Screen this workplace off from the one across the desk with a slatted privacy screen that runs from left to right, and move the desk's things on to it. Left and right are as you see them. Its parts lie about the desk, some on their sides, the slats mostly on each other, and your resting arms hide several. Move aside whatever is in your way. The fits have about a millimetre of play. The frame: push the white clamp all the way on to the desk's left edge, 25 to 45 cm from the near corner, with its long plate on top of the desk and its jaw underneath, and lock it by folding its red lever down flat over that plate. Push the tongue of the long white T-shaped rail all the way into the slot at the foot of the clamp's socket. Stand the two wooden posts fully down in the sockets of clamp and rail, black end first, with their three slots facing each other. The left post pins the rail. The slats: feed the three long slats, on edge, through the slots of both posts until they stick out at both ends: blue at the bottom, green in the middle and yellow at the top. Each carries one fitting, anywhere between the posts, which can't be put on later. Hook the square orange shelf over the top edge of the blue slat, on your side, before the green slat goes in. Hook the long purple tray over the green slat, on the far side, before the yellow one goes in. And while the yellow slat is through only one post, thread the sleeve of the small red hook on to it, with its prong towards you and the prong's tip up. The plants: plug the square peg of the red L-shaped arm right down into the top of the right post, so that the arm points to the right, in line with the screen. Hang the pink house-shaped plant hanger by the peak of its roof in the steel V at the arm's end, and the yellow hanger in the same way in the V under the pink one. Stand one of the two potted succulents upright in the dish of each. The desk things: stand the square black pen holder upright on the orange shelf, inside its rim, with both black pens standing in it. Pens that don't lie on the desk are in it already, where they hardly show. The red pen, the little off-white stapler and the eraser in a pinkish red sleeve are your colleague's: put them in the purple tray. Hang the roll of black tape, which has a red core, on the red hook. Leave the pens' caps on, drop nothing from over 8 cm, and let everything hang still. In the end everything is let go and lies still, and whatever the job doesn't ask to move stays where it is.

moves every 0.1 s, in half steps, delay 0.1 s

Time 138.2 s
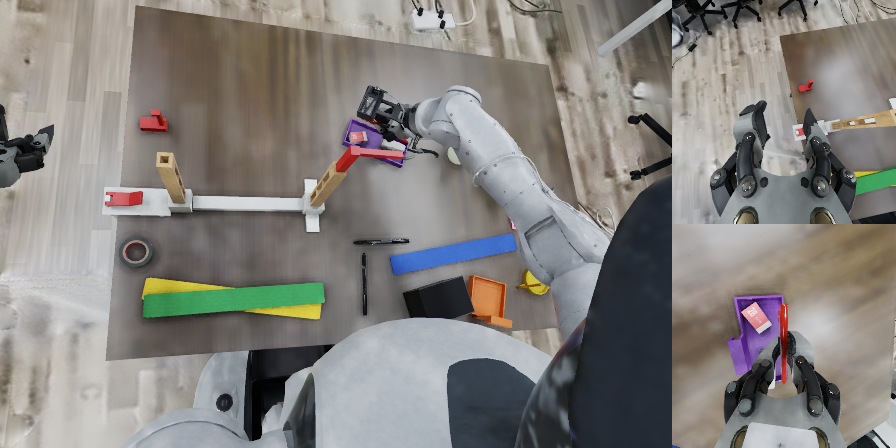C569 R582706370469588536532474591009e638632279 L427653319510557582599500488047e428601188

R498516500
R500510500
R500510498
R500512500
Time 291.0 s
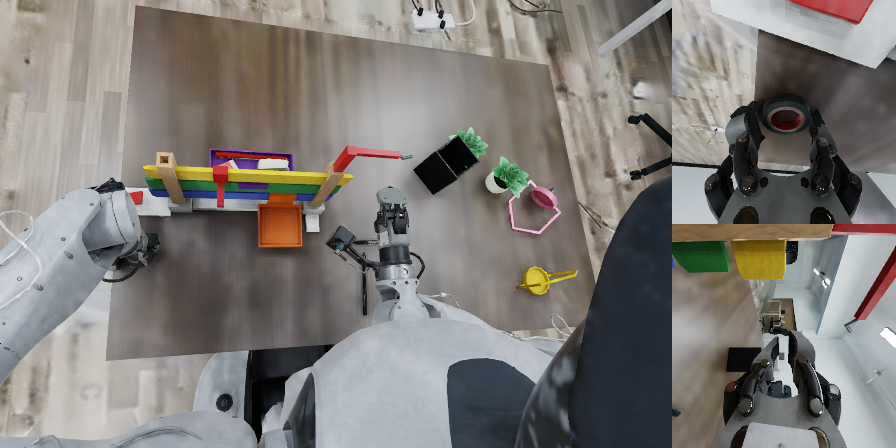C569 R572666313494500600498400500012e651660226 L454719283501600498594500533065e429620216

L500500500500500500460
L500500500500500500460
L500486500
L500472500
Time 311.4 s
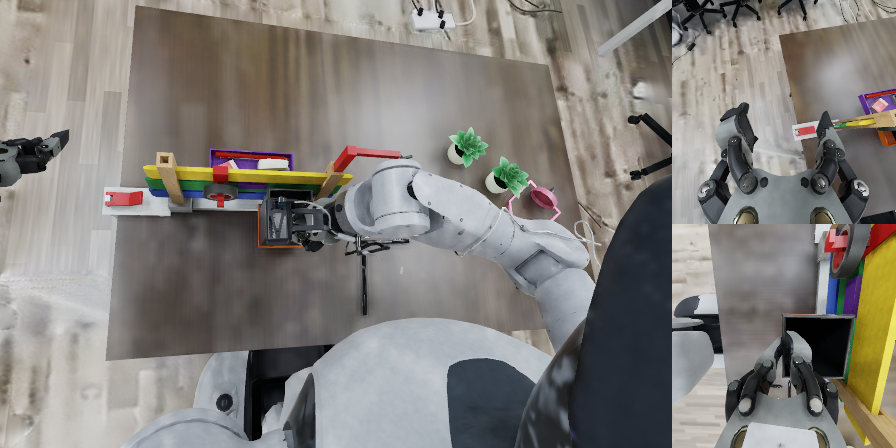C569 R524676289446584495492501600002e633640275 L427653319510557581599499488086e427600189

R501514508e503520484
R502512506498500504499e501520484
R500506500
hold
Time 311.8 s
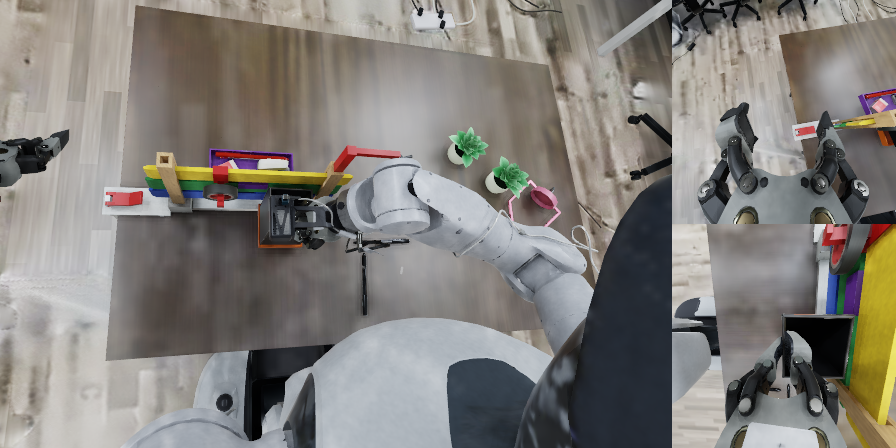C569 R524678290444583494492502600002e634641273 L427653319510557581599499488086e427600189

hold
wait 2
R498504502
R498508502
R500510502
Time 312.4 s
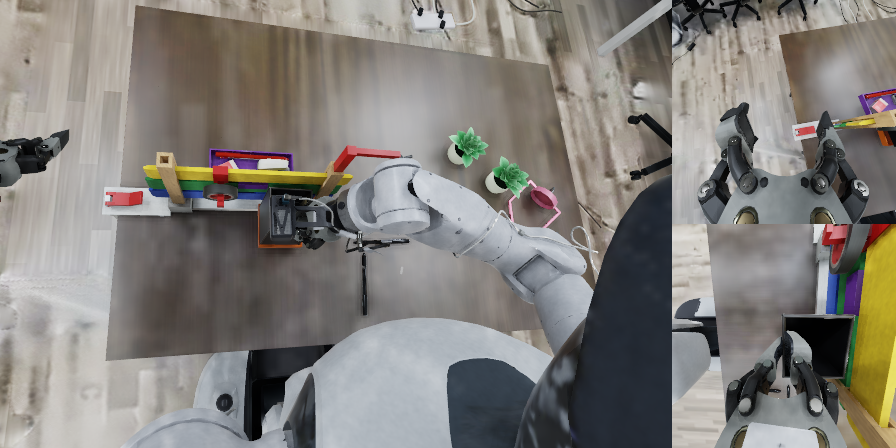C569 R524678291444583494492502600002e634642273 L427653319510557581599499488086e427600189

R502510500
R504508504
R506508506502502498499e497510492
R502510502502502496499e489512493
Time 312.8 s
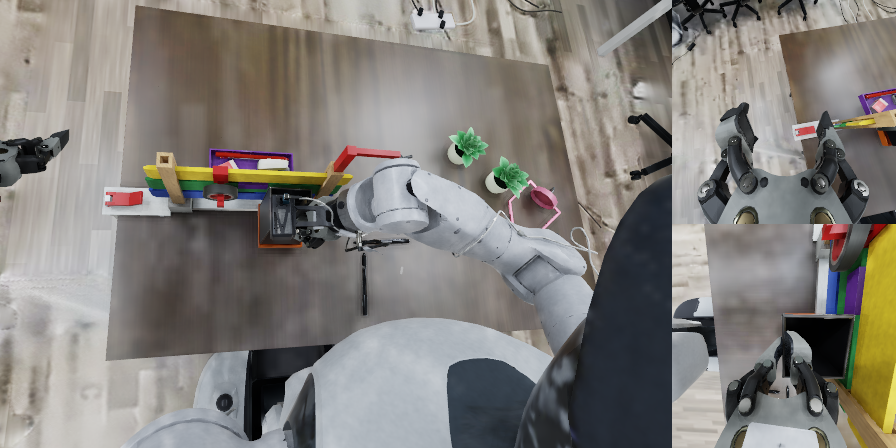C569 R525680292445583495493501600002e634642272 L427653319510557581599499488086e427600189

R494510494500500494499
R490510495502498494499
R490510495503498492499
R492508497502500494499
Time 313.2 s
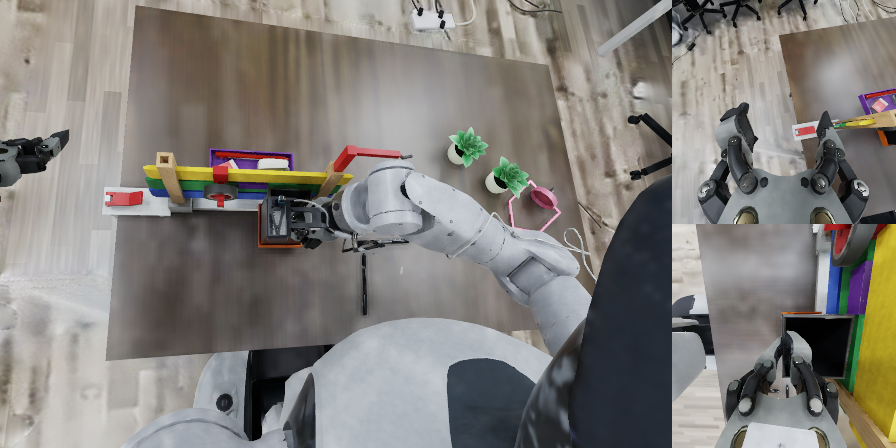C569 R524682291449586496492500600002e631644272 L428653319510557581599499488086e427600189

R492508497
R494512498502500496499
R494510496
R496504496
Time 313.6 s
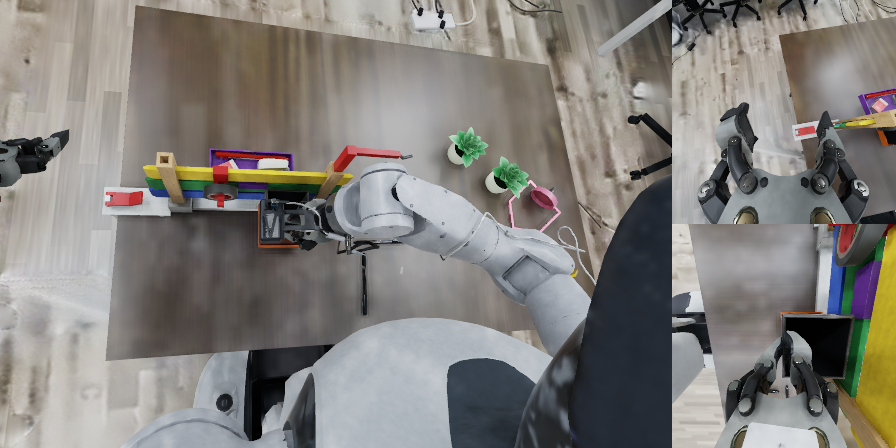C569 R523684291450587497492500600002e630644272 L427653319510557581599499488086e427600189

hold
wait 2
R500500498500500498522
R500500500500500498522
R500500500500500500516
